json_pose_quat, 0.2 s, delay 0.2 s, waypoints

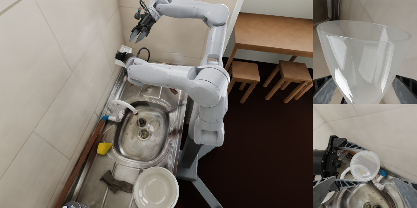R 435 -194 459, 45 76 -47, 63 -64 -44, 82. L 465 -133 421, 52 -79 -32, 80 32 50, 70. Camera 156 585 1024, 12 -57 -81, -98 -19 0
{"right": {"position": [0.435, -0.194, 0.459], "rotation": [0.362, -0.829, -0.221, -0.366], "gripper": 0.082}, "left": {"position": [0.465, -0.133, 0.421], "rotation": [0.570, 0.568, 0.581, -0.126], "gripper": 0.070}}

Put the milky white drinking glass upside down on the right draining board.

{"right": {"position": [0.444, -0.181, 0.452], "rotation": [0.364, -0.828, -0.220, -0.366]}, "left": {"rotation": [0.569, 0.568, 0.581, -0.126], "gripper": 0.028}}
